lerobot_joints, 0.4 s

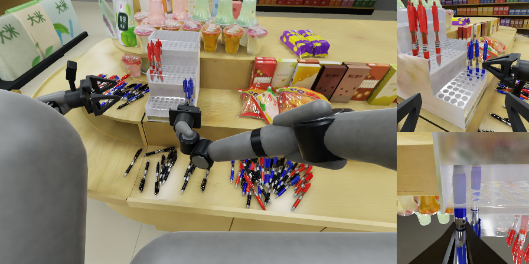R joints -52 -5 -98 -59 -113 37 -74, 619 93 236, 99 -11 -6, 11 99 1, 10. L joints -33 37 -6 -40 47 -19 -96, 600 331 303, 38 -92 0, -92 -38 0, 90. Torso joints 539. Base. Camera 65 59 663, 70 0 -72, 0 -100 0
{"right_j1.pos": -51.8, "right_j2.pos": -5.0, "right_j3.pos": -98.0, "right_j4.pos": -58.8, "right_j5.pos": -113.3, "right_j6.pos": 36.9, "right_j7.pos": -74.5, "right_grip.pos": 11, "left_j1.pos": -33.0, "left_j2.pos": 36.9, "left_j3.pos": -6.3, "left_j4.pos": -40.0, "left_j5.pos": 47.0, "left_j6.pos": -18.9, "left_j7.pos": -96.5, "left_grip.pos": 100, "t1.pos": 538.7, "forward.pos": 0.0, "left.pos": 0.0, "turn_left.pos": 0.0}

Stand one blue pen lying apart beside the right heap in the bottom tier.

{"right_j1.pos": -51.9, "right_j2.pos": -5.1, "right_j3.pos": -98.2, "right_j4.pos": -58.8, "right_j5.pos": -113.1, "right_j6.pos": 36.9, "right_j7.pos": -74.5, "right_grip.pos": 27, "left_j1.pos": -33.0, "left_j2.pos": 36.9, "left_j3.pos": -6.3, "left_j4.pos": -40.0, "left_j5.pos": 47.0, "left_j6.pos": -18.9, "left_j7.pos": -96.5, "left_grip.pos": 100, "t1.pos": 538.7, "forward.pos": 0.0, "left.pos": 0.0, "turn_left.pos": 0.0}
